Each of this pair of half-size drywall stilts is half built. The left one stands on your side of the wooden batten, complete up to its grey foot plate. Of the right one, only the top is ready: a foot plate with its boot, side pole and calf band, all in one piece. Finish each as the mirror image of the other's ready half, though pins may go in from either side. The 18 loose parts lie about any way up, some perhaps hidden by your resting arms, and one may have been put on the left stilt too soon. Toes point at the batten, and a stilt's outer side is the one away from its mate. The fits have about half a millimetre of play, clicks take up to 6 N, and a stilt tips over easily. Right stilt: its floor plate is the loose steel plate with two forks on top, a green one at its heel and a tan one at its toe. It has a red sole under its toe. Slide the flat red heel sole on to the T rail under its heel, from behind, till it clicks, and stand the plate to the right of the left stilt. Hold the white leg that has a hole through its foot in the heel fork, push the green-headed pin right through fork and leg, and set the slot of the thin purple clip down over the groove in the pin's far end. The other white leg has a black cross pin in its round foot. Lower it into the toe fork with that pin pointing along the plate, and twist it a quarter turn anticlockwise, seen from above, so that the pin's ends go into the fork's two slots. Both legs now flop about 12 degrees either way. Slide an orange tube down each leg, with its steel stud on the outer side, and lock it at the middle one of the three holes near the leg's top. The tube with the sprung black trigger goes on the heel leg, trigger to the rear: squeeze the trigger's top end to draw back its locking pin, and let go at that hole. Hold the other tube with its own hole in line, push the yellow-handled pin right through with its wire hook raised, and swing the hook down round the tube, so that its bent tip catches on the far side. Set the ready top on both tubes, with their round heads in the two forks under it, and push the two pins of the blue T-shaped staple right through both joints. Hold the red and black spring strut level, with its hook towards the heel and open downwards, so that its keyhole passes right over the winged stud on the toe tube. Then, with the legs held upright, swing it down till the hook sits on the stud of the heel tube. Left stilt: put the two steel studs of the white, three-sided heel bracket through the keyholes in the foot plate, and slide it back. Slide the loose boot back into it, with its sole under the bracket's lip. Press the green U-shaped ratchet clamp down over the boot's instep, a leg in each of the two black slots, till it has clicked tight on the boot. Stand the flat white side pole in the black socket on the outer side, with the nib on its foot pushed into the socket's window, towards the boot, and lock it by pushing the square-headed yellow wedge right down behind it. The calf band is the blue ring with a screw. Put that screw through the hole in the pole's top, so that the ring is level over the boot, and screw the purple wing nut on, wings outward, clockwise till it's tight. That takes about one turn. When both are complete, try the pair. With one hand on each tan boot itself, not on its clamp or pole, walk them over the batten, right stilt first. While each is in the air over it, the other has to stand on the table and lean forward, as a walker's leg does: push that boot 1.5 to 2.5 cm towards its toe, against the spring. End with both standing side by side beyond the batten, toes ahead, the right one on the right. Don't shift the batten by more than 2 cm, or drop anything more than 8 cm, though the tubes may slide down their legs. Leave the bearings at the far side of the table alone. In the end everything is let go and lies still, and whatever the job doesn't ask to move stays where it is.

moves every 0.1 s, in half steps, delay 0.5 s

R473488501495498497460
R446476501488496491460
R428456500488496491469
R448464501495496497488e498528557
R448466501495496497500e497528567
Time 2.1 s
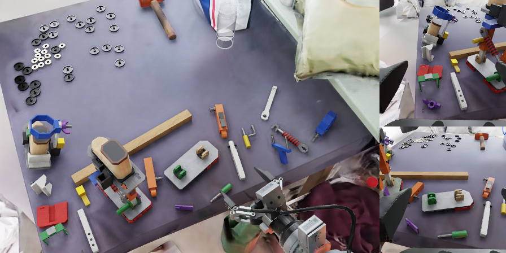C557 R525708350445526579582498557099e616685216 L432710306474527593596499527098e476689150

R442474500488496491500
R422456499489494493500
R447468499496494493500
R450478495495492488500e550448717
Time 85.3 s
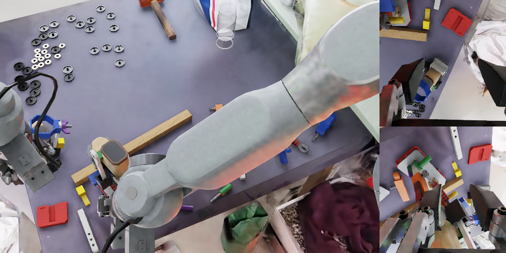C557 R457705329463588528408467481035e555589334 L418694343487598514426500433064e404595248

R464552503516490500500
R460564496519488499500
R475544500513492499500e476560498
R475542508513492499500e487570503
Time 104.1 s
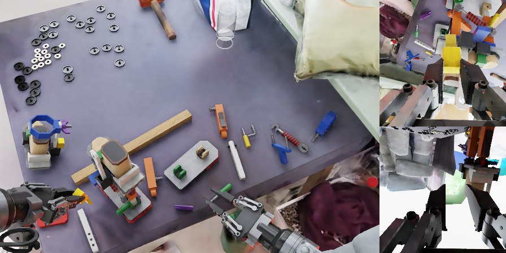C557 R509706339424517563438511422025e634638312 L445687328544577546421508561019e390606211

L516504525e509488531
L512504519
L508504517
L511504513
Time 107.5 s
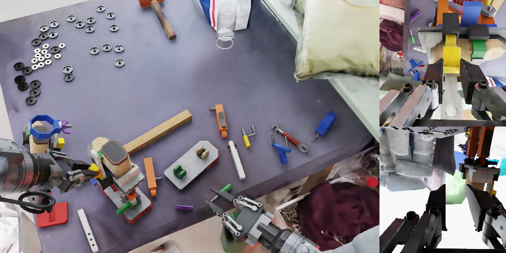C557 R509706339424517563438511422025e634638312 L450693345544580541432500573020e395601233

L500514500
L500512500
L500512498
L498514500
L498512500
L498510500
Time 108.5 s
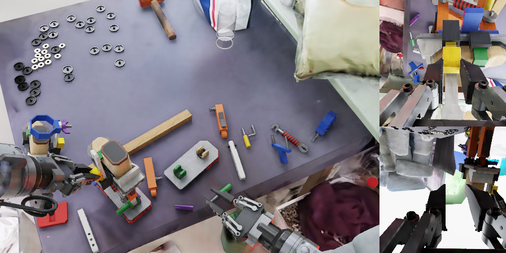C557 R509706339424517563438511422025e634638312 L450696344544580541432500573020e395603234

L498516500
L500518500
L500512500
L500500500
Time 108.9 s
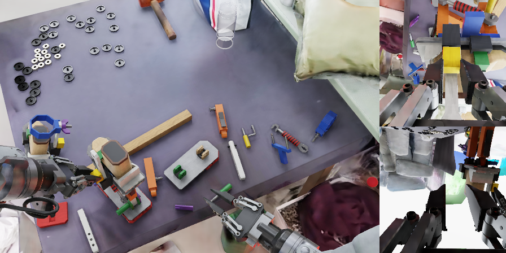C557 R509706339424517563438511422025e634638312 L450698344544580541432500573020e395604234

L500500500500500500490
hold
hold
hold
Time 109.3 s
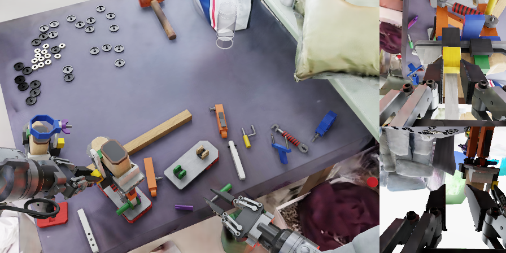C557 R509706339424517563438511422025e634638312 L450700345544579542432499573020e395604235

hold
R522504520494512500520 L503502497
R545508540485524500520 L505502495
R539504533487520501514 L505502495
R537500534489520501500 L505502495500500500514
R546504545487524503500 L505502497500500500508
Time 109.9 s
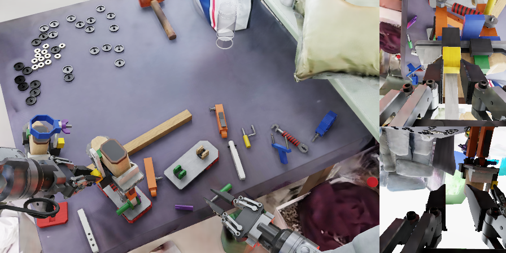C557 R509706339424517563438511422025e634638312 L450700345544579542432499573020e395604235

R538500538491520502500e518496480 L503500497498500500505
R538500537489520501500e518496480 L488480489
R547506543485524500500 L479460478
R536500536489518501500 L477462484
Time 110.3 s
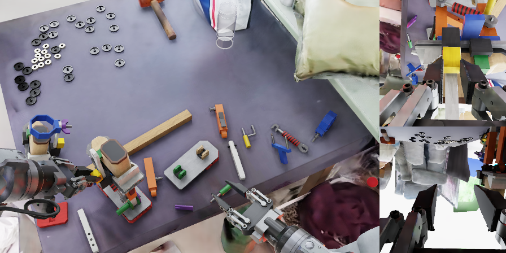C557 R517709345433523571428505431044e636637310 L450700345544579542431499573020e394604234

R536496538489520501500 L486476484496488499514
R546502545487526501500 L486482480492476498514
R534496537491520502500 L489482485494480499510
R536498538489518501500e512496486 L495494488497480497500
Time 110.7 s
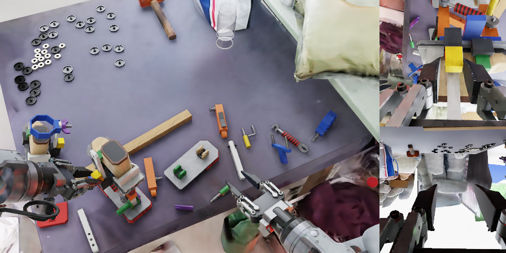C557 R527711353446530578418498443044e639635307 L449698343544579542432500573027e394604233

R546502545487524501500e512494485 L493506488495472497500
R538500538491520502500 L495508486492478498500e502484490
R536504536489520501500 L499512487492480498500e504478499
R551508544485524500500 L490516489494474499500
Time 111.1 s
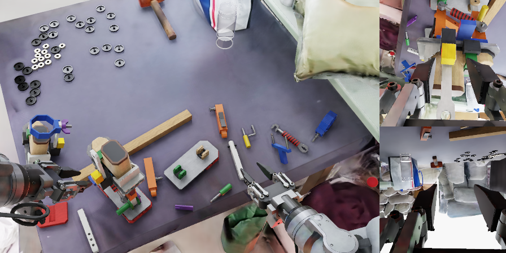C557 R536712361459537583410493458044e641633306 L445693340540580544424502565039e393602226

R539498543492520500500 L494518484494480499500
R539502543492520500500 L496520484492480498500e504486501
R546512545487524501500 L493522488493474496500e507480506
R539506543492520500500 L493520488494480499500
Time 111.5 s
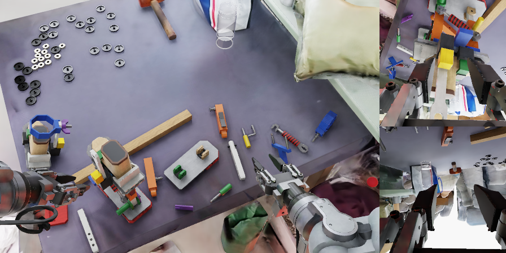C557 R544714367471545584404489473044e642632304 L443694339533581547414506550040e392602222

R537508542492520500500 L493520488494480499500
R544516544487524501500 L492522490492474498500
R538510545489520501500 L497522489492478498500e507484512
R538512545489520501500e495512503 L497520489495478497500e509480515
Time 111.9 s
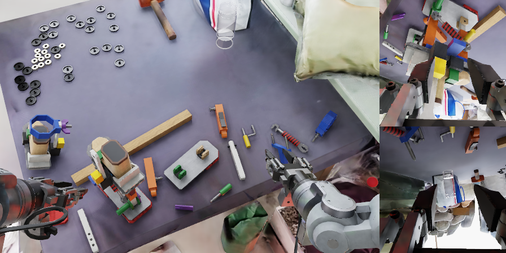C557 R554717375485553583401488490044e643631304 L441697337526583549406509534040e392600222

R546518547487524501500e492516506 L490522489494474499500
R541516541490522499500 L493522488494480499500
R541516541490520499500 L497522489494480499500
R546520545487524501500 L491528487492474498500
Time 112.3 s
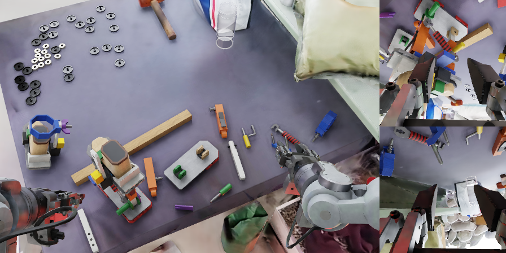C557 R563720382497561579401487506044e642631305 L439702335519585549402512516040e393599223

R542512546492522500500 L497524489493480496500
R540514545492522500500 L497522489495478497500
R546522545487524501500 L492524490494474499500
R543514544489520501500 L499522489494480499500
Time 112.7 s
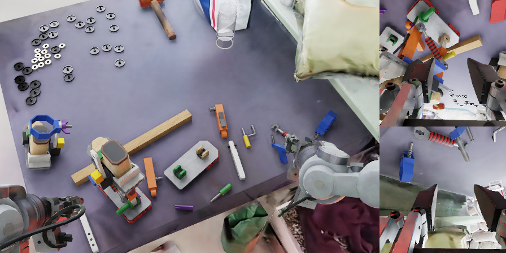C557 R571724388508567574403488521044e641633306 L437706333512586549401513501040e394598225

R544514544489522501500 L496522491495478497500
R548520545487526501500 L492524490493474496500
R543514544490522499500 L494522490492480498500
R544514544490522499500 L493520496494478499500
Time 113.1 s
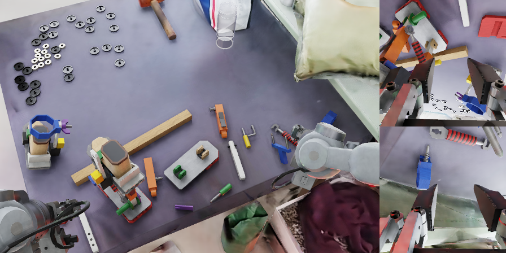C557 R580729396520574564408491538044e637635310 L434711331504589546403515480040e394599227

R550520546487526501500 L489524495494472499500
R545516542490522499500 L491520494494478499500
R525504525496512499500 L490522491495476497500e499522512
R506498510 L486528490493468496500e498528516
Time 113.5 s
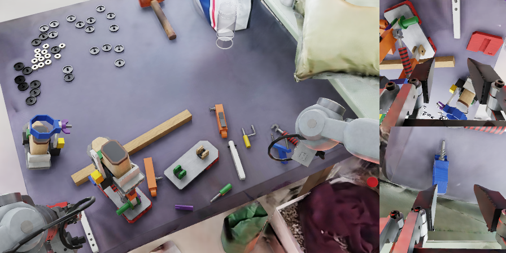C557 R589734403529580553415495553044e633637314 L433717328498591541408515463040e394601231

R497498503 L487536486491464496500
R497496503 L486534490492464498500
R495496503 L486534490492464498500
R495498503 L486534490491464496500
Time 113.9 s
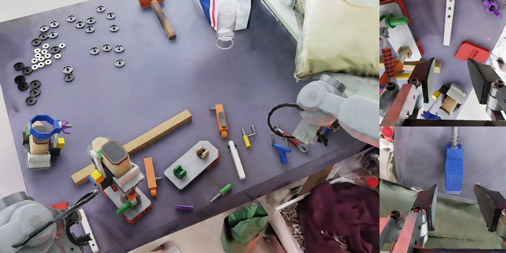C557 R598738410536584542424500565044e627640318 L431721326492593537417514447040e395603235

R497498503 L484534492491464496500
R495498503 L482532491492464498500
R495498503 L484534490492464498500
R495498503 L486534490492464498500
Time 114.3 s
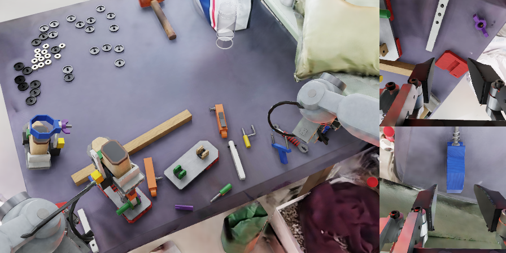C557 R599738410536584541424501566044e627640318 L428728323486595528434512426040e395608239

R497498503 L488520497496480499500e500526506
R497498503 L490516498497482497500e500524502
R497498503 L491518496495476497500
R497498503 L489520495494478499500
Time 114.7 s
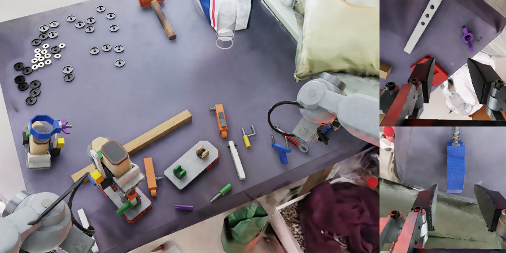C557 R599738410536584541424501566044e627640318 L426735320483597517456508411040e396613243

R495498503 L493510502498488500500
L494508500498490500500
L494510499498488500500
L494512499498486500500
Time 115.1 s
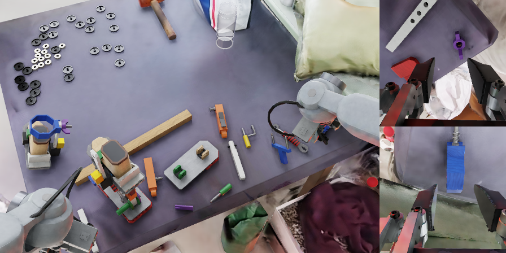C557 R598738411536584541425501566044e627640318 L424740318482598509473504404040e397618245

L494512499498486500500
L494512499497486497500
Re501488502 L496508499499490498500
Re501488502 L495502505
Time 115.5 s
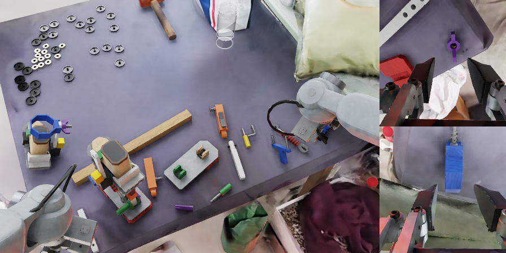C557 R598737411536584541425500566044e627640319 L422743317482598505483502401040e397621247

R504500499 L499500504
R505502497 L499500504
R504502499
R504502499 L499500504
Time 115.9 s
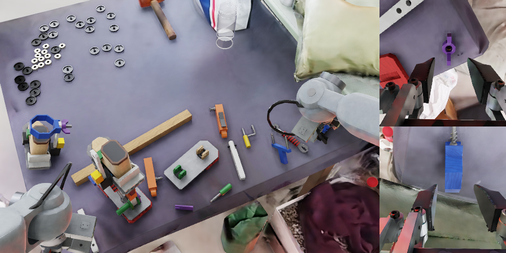C557 R598737411536584541425500566044e627640319 L421746315483598501492500400040e398623248

R502502499 L499498504
R503502497
R505502497
R504502499
R504502499
R503502497
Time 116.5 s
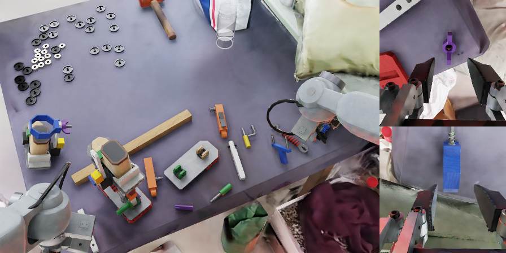C557 R597737411536584541424500565044e626639319 L421746316483598501494500400040e398623248

R503502497
R502502499
R504502499
R503502497
R503502497
R504502499
R504502499
R502502499
hold
R503502497
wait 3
R504506501
R505510503
R507514504
R506518501
R506518501499502498500
R506518501
R503516503
R507514504
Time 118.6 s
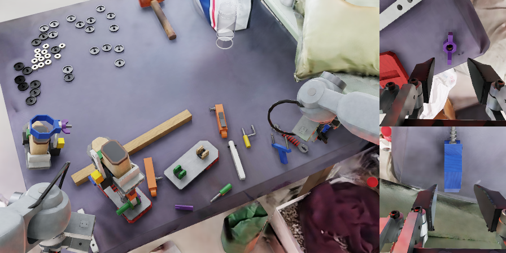C557 R598738412536584542425500566044e626639319 L421746316483598501494500400040e398623248

R505510503
R505512503
R505514503
R504512501
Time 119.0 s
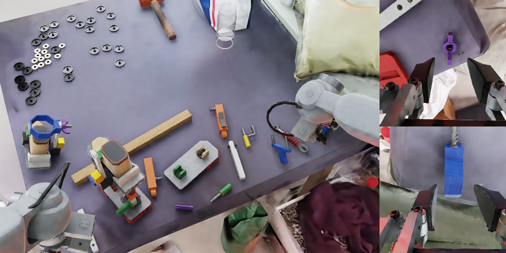C557 R599741412537584541425501566044e625641320 L421746316483598501494500400040e398623248

R505512503
R505514505
R506512501
R502508499
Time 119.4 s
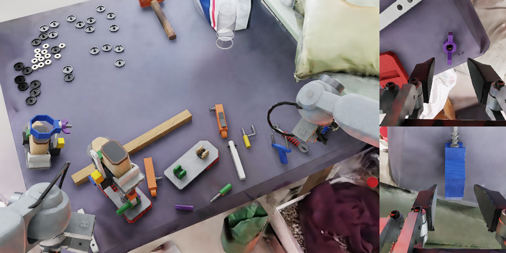C557 R600743413537583541425500567044e624641320 L421746316483598501494500400040e398623248

R498504500
hold
hold
R500502498500500500467
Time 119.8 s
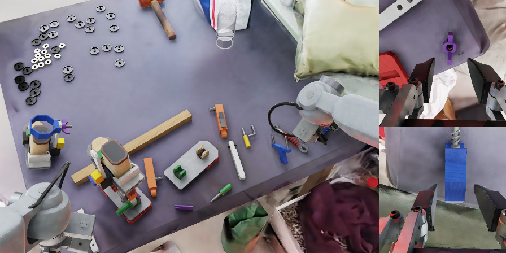C557 R601745414537583541425500567044e623642321 L421746316483598501494500400040e398623248

R500502498500500500467
R500502498500500500475
R500502500500500500488
R500502500500500500488
R500502500500500500488
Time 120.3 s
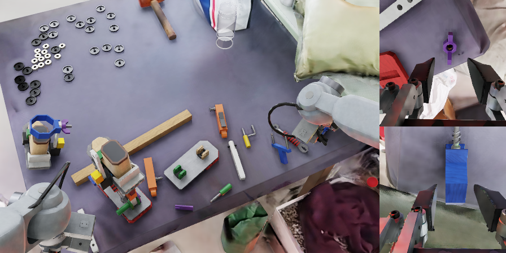C557 R601745414537583541425501567040e623642321 L421746316483598501494500400040e398623248

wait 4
R492482490 L500520500
R484466482 L500538500501500502500
R485468488 L501534496
R485470494 L499526496
R490472491 L495522503
R487470495 L496522499
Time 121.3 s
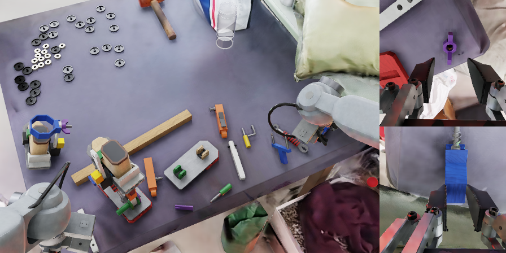C557 R601745414537583541426501567024e623642321 L421746316483598501494500400040e398623248

R487474495 L498518500
R492482498 L498512500
R498490501 L498514500
R500492502 L498516500
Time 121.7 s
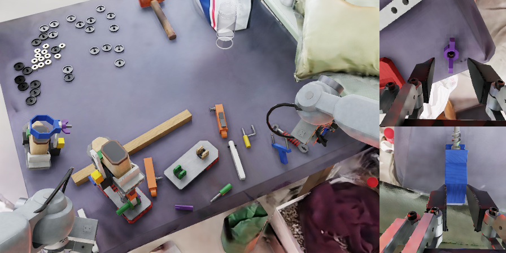C557 R599740410537584540425501567024e625640320 L421752316482598502494501400040e399626249

R501492502 L499518498
R501494504 L498518500
R501494504 L498516500
R499494504 L499508498500502500468
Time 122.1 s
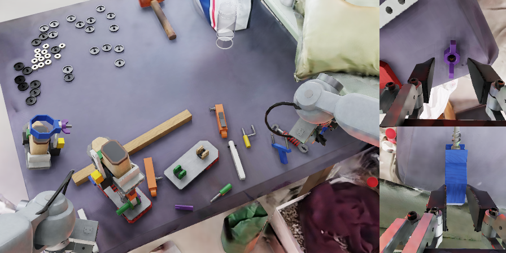C557 R597737409537584540425501566024e626639319 L420755316482598502494501400040e399628250

R499494504 L500504498500502500468
R499494504 L500502498500500500478
R499494504 L500502498500500500490
R500496502 L500502498500500500490
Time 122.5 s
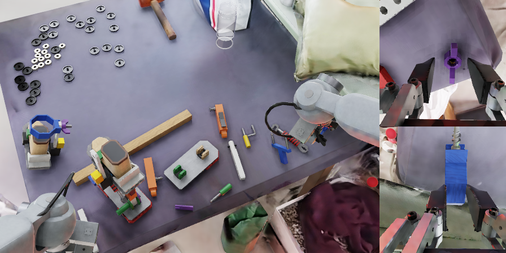C557 R597737409537584540425501566024e626639319 L420758316482598502494501400040e400630250

L500502498498500500490
hold
hold
hold
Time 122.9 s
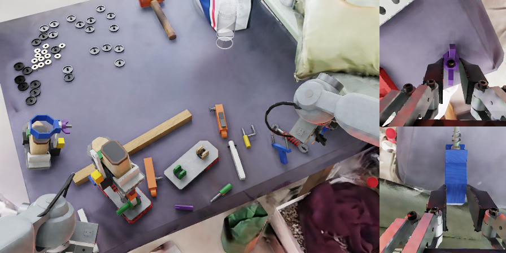C557 R597737409537584541425501566024e626639319 L420758317482598502494501400019e400630250

L501502496
hold
hold
hold
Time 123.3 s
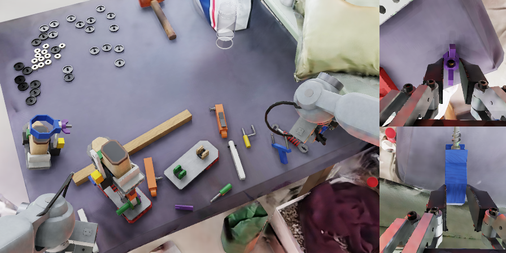C557 R597736409537583541425501567024e627639319 L420758317482598502494501400019e399630250

hold
R503498472 L502474499
R507496442 L502444500500498498490
R491484432 L506440510502492490490
R468472438 L509452515501488482490
R458464448 L509462513499486481490
R453458457503496505490 L500464516501484482490
R450454462504496509490 L504466516501486482490
R447454466505496512490 L500468515501484482490
